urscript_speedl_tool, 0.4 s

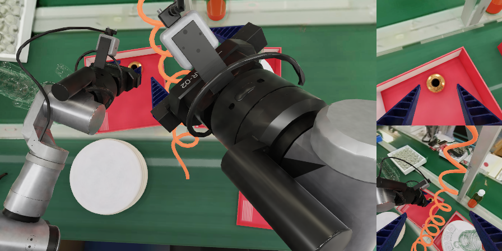R -50 408 150, -55 57 61, 74 0 67, 103. L -241 767 262, 19 77 61, 96 0 -29, 61. Camera 852, -10 99 12, 99 10 0

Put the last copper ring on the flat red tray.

speedl(in_tool([0.000, 0.000, 0.000, 0.00, 0.00, 0.00]), a=5) # right
rq_move(0) # right
speedl(in_tool([0.004, -0.011, 0.008, 0.01, -0.01, -0.02]), a=5) # left
rq_move(102) # left
